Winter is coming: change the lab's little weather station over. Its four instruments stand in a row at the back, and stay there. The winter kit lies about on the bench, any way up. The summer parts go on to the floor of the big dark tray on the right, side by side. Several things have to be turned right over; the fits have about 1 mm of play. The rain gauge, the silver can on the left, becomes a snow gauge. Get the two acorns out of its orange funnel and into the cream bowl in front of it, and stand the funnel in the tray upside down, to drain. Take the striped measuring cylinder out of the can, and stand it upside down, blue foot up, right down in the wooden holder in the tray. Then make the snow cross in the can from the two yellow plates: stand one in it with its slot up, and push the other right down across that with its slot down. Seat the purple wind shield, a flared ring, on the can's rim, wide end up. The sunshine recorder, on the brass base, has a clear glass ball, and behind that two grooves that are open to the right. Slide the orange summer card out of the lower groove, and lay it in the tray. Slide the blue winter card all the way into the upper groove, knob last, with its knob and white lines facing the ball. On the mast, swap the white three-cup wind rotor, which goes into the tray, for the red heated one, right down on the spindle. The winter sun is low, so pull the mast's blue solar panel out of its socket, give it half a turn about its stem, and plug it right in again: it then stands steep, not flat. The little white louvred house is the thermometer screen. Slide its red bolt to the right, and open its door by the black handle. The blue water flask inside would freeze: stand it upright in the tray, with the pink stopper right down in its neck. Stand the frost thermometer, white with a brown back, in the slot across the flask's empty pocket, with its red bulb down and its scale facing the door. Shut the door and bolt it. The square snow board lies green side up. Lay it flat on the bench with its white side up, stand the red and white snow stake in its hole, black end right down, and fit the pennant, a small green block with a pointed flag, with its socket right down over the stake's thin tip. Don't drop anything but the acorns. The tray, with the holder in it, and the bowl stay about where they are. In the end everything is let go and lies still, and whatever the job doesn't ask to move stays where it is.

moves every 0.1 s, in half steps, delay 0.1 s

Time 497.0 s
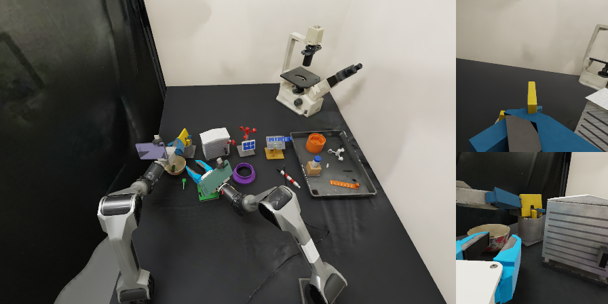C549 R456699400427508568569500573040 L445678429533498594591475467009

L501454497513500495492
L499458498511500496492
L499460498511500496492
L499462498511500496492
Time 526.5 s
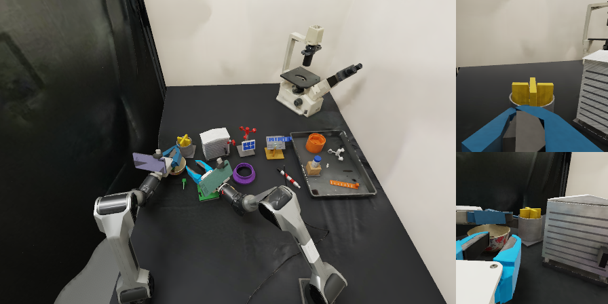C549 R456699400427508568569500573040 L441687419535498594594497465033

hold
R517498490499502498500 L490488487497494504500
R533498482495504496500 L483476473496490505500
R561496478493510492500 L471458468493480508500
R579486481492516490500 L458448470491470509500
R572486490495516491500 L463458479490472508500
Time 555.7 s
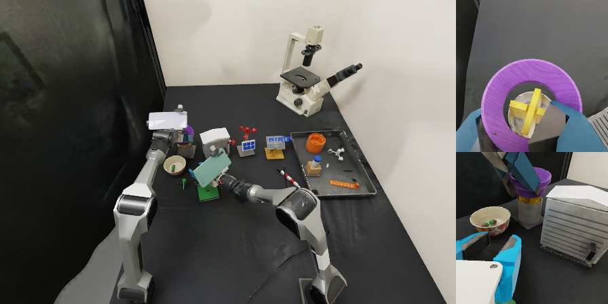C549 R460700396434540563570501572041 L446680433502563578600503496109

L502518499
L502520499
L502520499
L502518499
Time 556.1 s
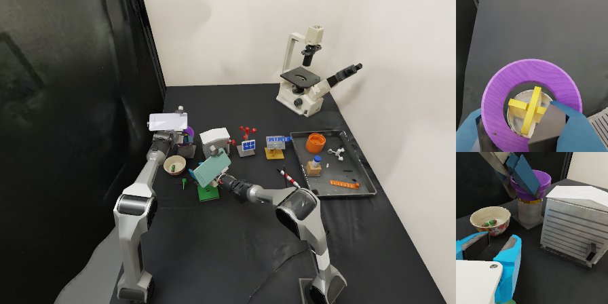C549 R460700396434540563569501572041 L446682433502563578600503495109

L503518501
L503518501
L503514498
L504510495
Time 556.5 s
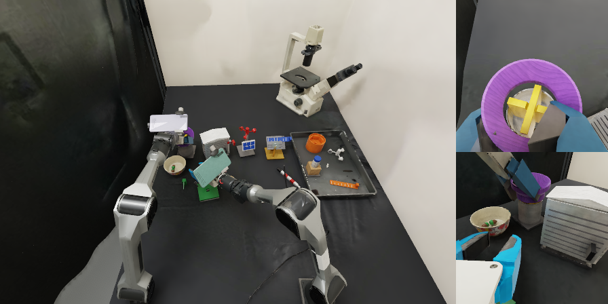C549 R460700396434540563569501572041 L446684434502563578600503495109

L504510495499502498490
L504510495
L505508497
L505506497
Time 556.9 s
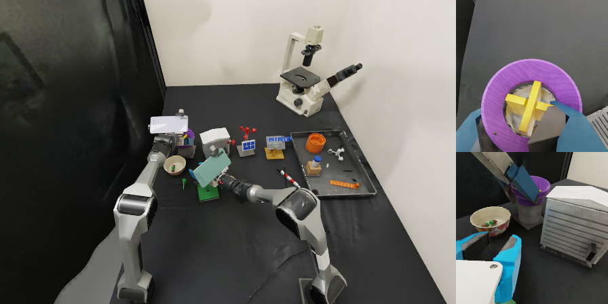C549 R460700396434540563569501572041 L446686433502563577600503495109

L503502498
L503498496
L502498499
hold
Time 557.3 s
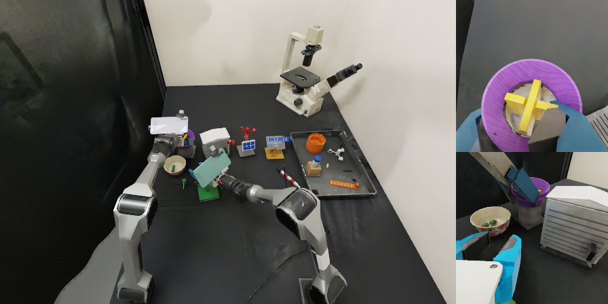C549 R460700396434540563569501572041 L446687433502563578600503495109

L501498502
L499498503
L500500504
L498500505
L498500505
L500498504
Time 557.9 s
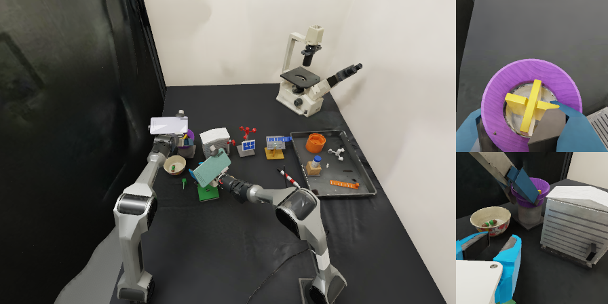C549 R460700396434540563569501572041 L446688434503563577600503495109

L500500504498500497490
L499500503494500497490
L499502503490500494490
L499504503490500494490
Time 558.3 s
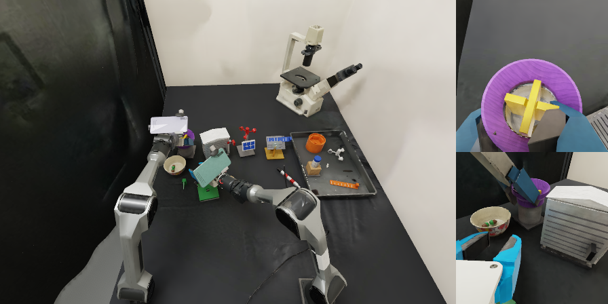C549 R460700396434540563569501572041 L446688434503565576600501495109

L498504501489500492490
L500506500489500492490
L500506500490502494490
L500506500491502496490
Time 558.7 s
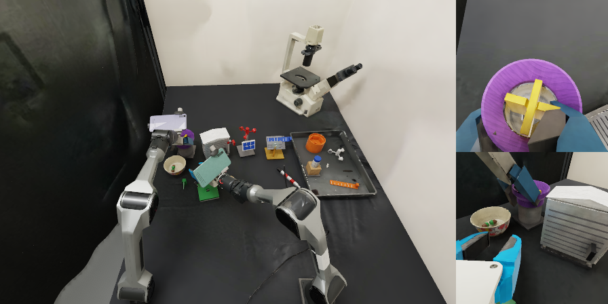C549 R460700396434540563569501572041 L446689434505569572600498495109

L502504499494502497490
L502504499
hold
hold
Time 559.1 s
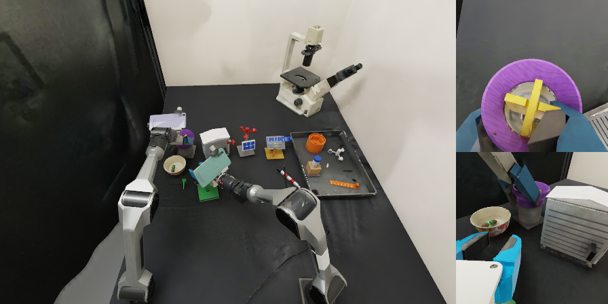C549 R460700396434540563569501572041 L446689435506571570600497495109

hold
hold
hold
hold
hold
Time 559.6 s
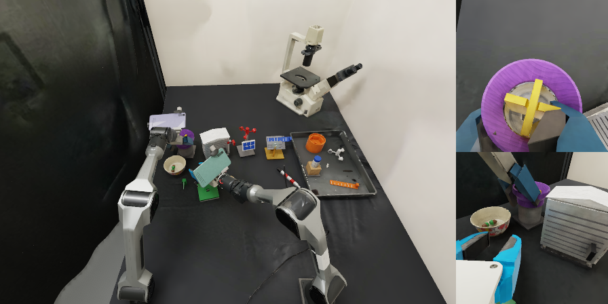C549 R460700396434540563569501572041 L446689435507571570600496495109

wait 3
L499502498
L500504500499498498490
L500506500
L500508500
L500510500
L500512500
L500510500
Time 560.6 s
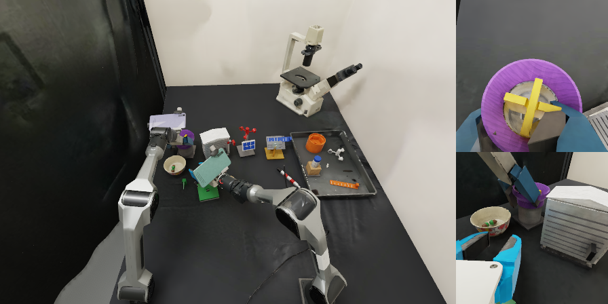C549 R460700396434540563569501572041 L446690434507571570600496494109

L501508502
L500508500
L500506500
L500506500
L500508500
L500506500
L500506500
L500506500
L500506500
L500508500
L500506500
L500506500
L500506500502498499518
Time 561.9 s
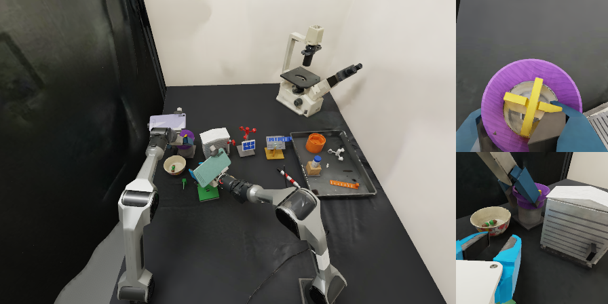C549 R460700396434540563569501572041 L446690435507571570600496495109

L500508500502498499518
L501500493499498498511
L502482483
L502470474
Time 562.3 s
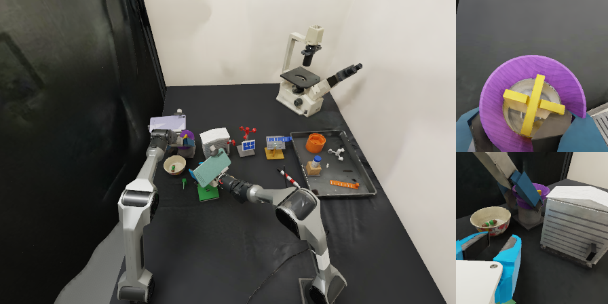C549 R460700396434540563569501572041 L446692434507571570600495495125

L499464466
L498464464
L498468463
L498480471
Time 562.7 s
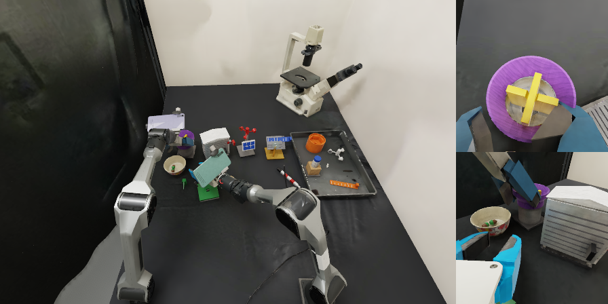C549 R460700396434540563569501572041 L446687431507571570600495495125

L499490482
L499496489
L499498489
L500498491
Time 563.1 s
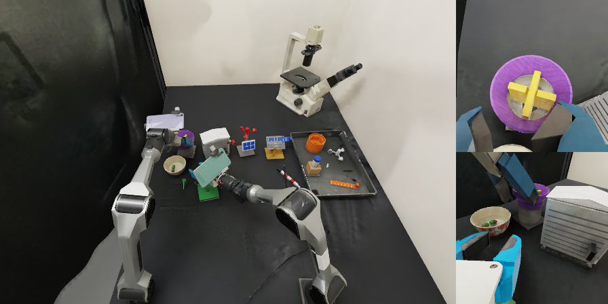C549 R460700396434540563569501572041 L445685429507571570600495495125

L500498491
L500498491
L500498491
L498498492
L498496492
L500496491
L500496491
L501496493
R518490492500502500500 L498484476
R535480485501506502500 L497470461498498497500
R554470491505514504500 L494458439499498494500
R566458504506522506500 L490448428499496489500
R562458513507522508500 L490452432499496489500
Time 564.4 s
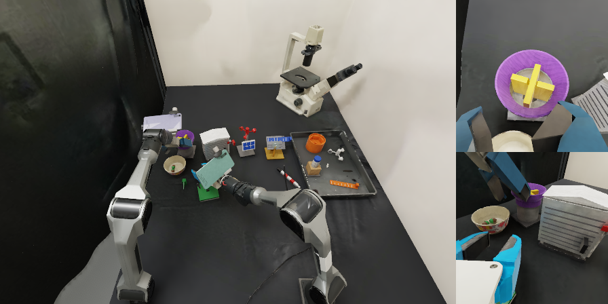C549 R465698394436540566572501569041 L445681423508571570600493496125

R565460519508524507492 L490456428500496488500
R568464524507528505492 L491460422501496486500
R575468527508530502485 L491460418501496486500
R556476519505522502486 L495468446501496490500
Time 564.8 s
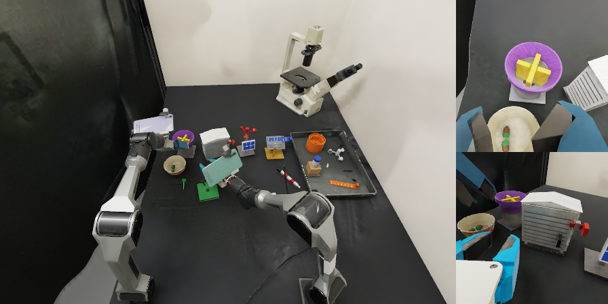C549 R473692397443535574579501561034 L443674413510570571599486499125

R559476520504522503492 L494468444503496489500
R563476520503526501500 L494470432504496486500
R574474523504530500500 L492466420503494485500
R557480516503522501500 L494470444504496491500
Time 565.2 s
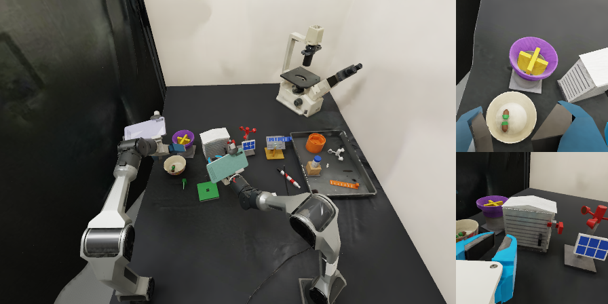C549 R484688401454532583588501548021 L441668401513568572598478503125

R559482515502522499500 L496470443506496490500
R563482515499524498500 L496474431505496488500
R575478520499530498500 L494470419506494485500
R557480516500522500500 L496472443506496490500
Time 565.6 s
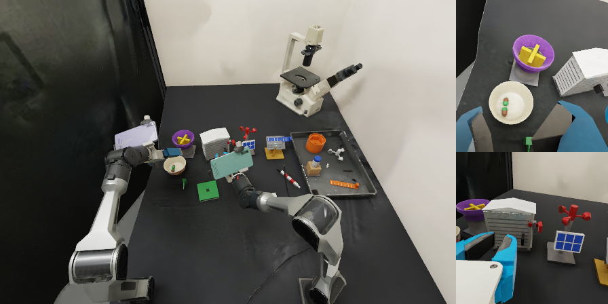C549 R493686405466532588593500536021 L439663391515564575596472505125

R550478516500520500500 L498474442508498489500
R547476515500520500500 L498476430507496487500
R554476518499522498500 L496474418507496484500
R539480513500516500500 L501478440506498490500
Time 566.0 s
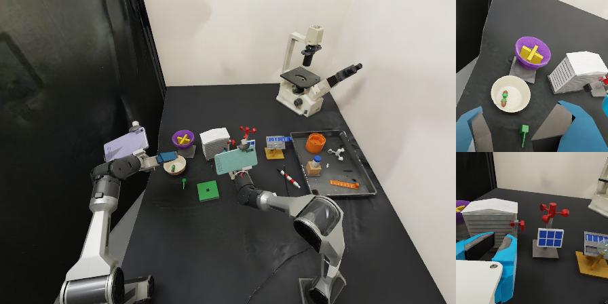C549 R501684407477533592597500524021 L438657381516559579593465507125

R533486518498514501500 L504480441506498490500
R529492523498512501500 L503482439506496490500
R527494524497512499500 L504482436508496489500
R527504519496510497500 L506486449505498493500
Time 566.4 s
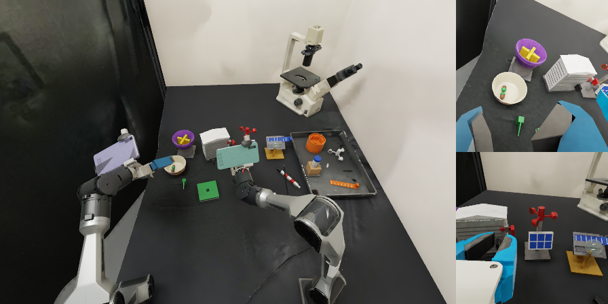C549 R505681410484533593599501517021 L437653371517554583591459508125

R522512515496506497500 L507490459505500493500
R515514515 L507494464503500494500
R510512515 L508494466504500495500
R507510512 L509496470
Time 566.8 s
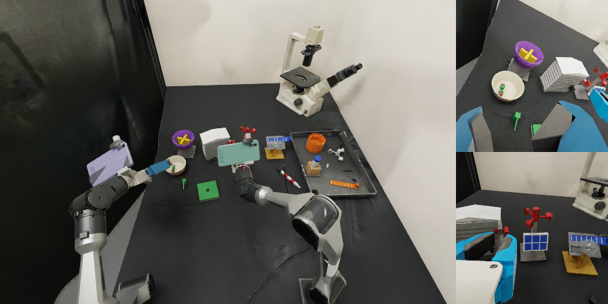C549 R508682413487533593599500514021 L436650365517550585589455509125

R505508509 L508498473503500496500
R502508508 L507500480
R500508504 L509500479
R499508503 L509500479501502497500
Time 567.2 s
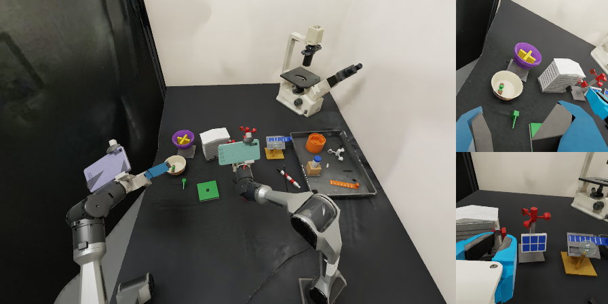C549 R508682414488533594599500513021 L436648362517548586588454508125

R499508503 L511500478503500496500
R499508503 L509502483
R500508500 L508502489
R500508500 L506502494
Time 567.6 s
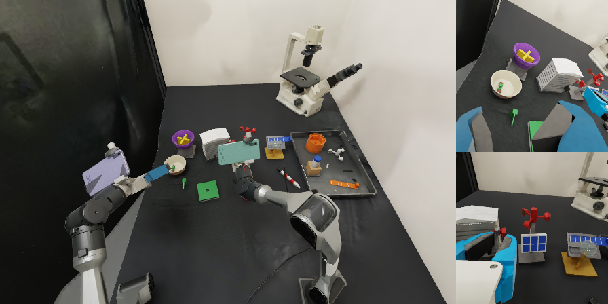C549 R508682414488533594599501513021 L437648359517546587588453508125

R500510500 L506504494
R500508500 L507504496
R500508500 L507504496
R501510502 L507502496
R501510502 L507502496
R500510500 L507502496
R500508500 L507502496
R500510500 L507502496
R500510500 L507502496
R501510502 L507502496
R498512513 L505502497
R496514523 L503504496
R498514522 L503504498
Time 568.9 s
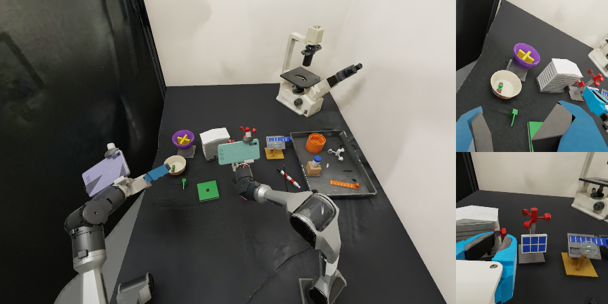C549 R508682415488533594599500513021 L437648359517546587588453508125

R500514521 L503504498
R499514519 L503502498
R497514515 L503502498
R497514515 L503504498
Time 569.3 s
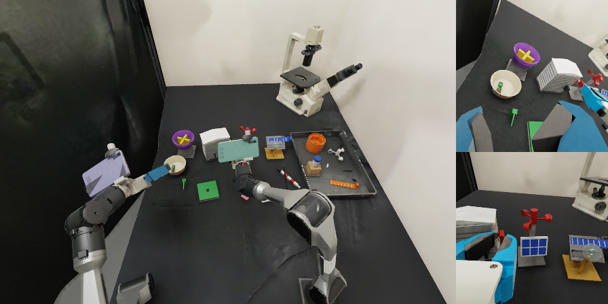C549 R508683418488533594599500513021 L437648359517546587588453508125

R497512515 L503502498
R500510512 L503502498
R500510512 L503502498
R500512512 L503502498
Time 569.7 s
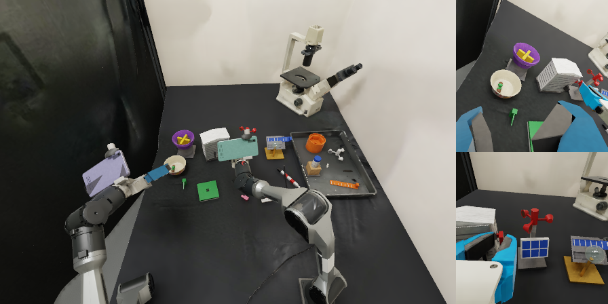C549 R508684420488533594599500513021 L437648359517546587588453508125

R499510510 L503502498
R500510504 L503502498
R499508503
R501508502
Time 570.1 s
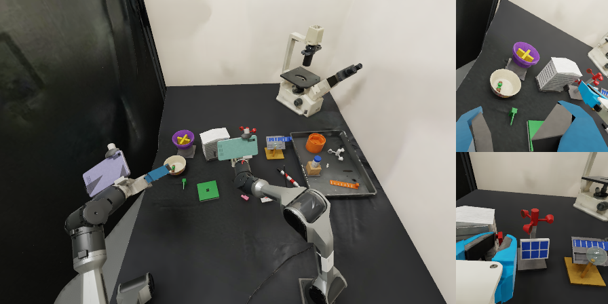C549 R507685422488533594599500513020 L437648359517546587588452508125

R501508502
R501508502
R501508502
R500508500
R500506500
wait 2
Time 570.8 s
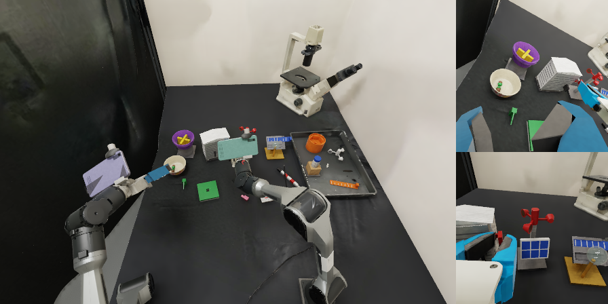C549 R507685422487534593599500513021 L437648359517546587588452508125

R505502502
R511502503
R516502505
R516500505
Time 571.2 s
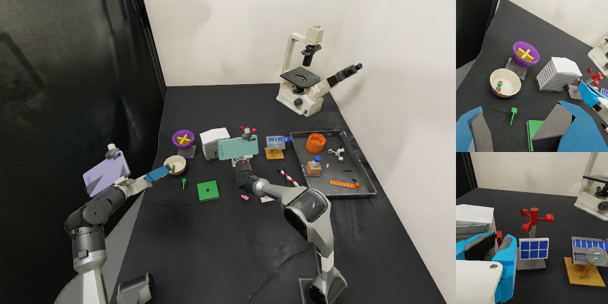C549 R508685422487534593599500514021 L437648359517546587588452508125

R517502502
R522502502
R524502503
R526502502
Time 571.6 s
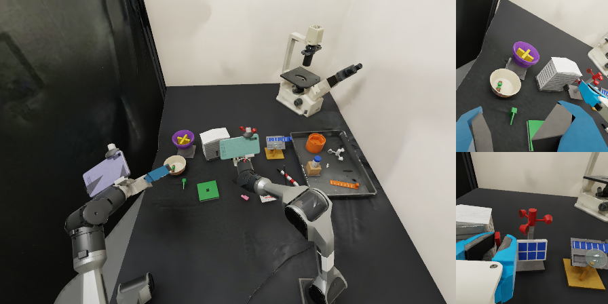C549 R509686423486534593599500515021 L437648359517546587588452508125

R522500499
R517500497
R514500497
R514500497
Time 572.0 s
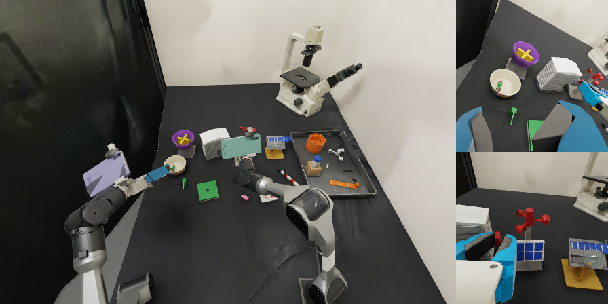C549 R510686424486534593599500515020 L437648359517546587588452508125

R514500497
R514500497
R514500497
R514500497
R512500498
R508500498
R504500500
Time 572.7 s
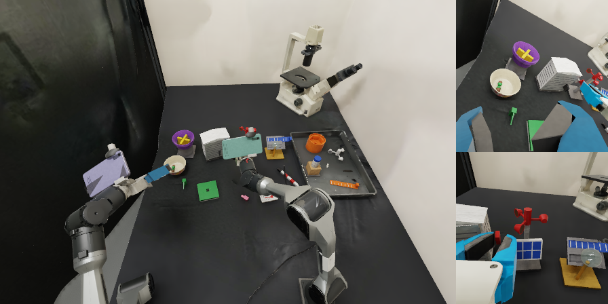C549 R511686423486534593599500515020 L437648359517546587588452508125

R505500502
R505498502
R505498502
R505498502
R505500502
R505500502
R505498502
R504498500
R504500500
R497498495
R491498489
R491494480
R493492474
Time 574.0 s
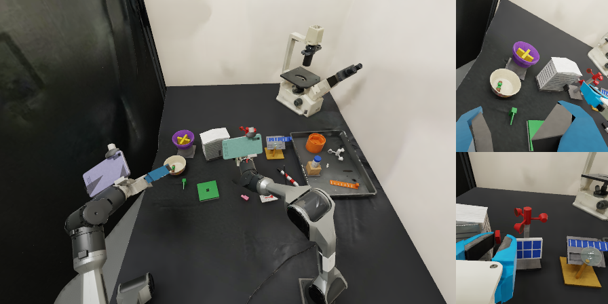C549 R511686423486535593599500514020 L437648359517546587588452508125

R495490478
R494488481
R492486482
R491486480
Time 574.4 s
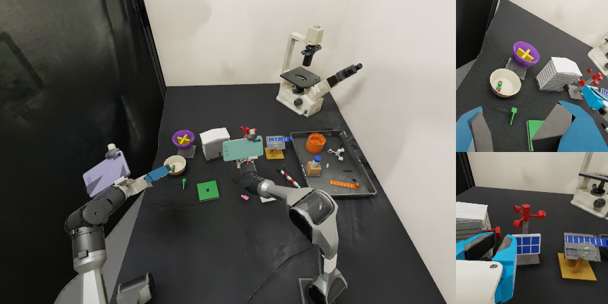C549 R513686420488535593599500513020 L437648359517546587588452508125

R490486478
R489486481
R490488485
R488490491
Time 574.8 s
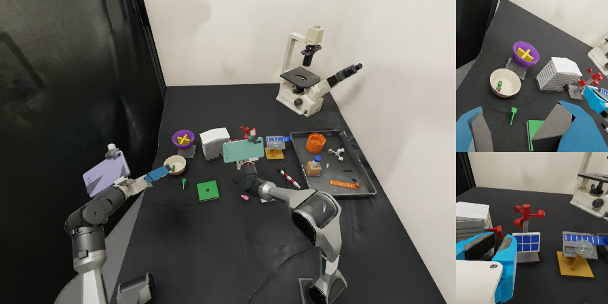C549 R513685417488535593599500513020 L437648359517546587588452508125

R490492494
R488492495
R488492495
R488492495
R488492495
R488492495
R488492495
R488492495
R488492495
R491494496
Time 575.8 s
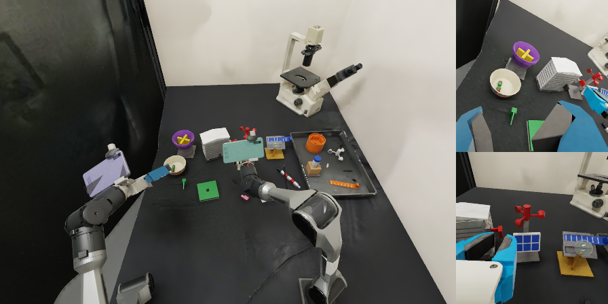C549 R512684417488535593599500513020 L437648359517546587588452508125

R495496498
hold
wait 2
R497496486500498500500
R494496473500496500500
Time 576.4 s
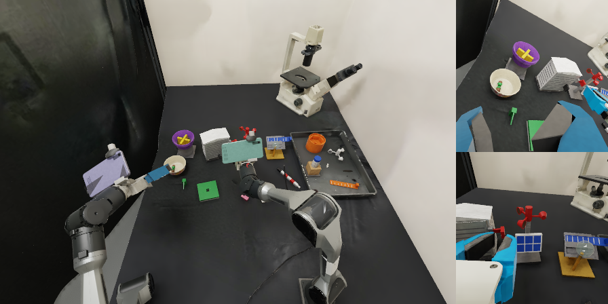C549 R511684416487534593599500513020 L437648359517546587588452508125

R484508475500490500500
R471522484500484500500
R460536490499478498500
R453544489497476499500
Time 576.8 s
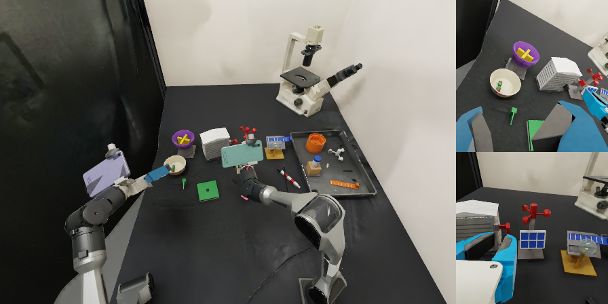C549 R509684413482534592598500519020 L437648359517546587588452508125

R458554491495480498500
R476548493492486498500
R481546499492490498500
R486542503495492498500
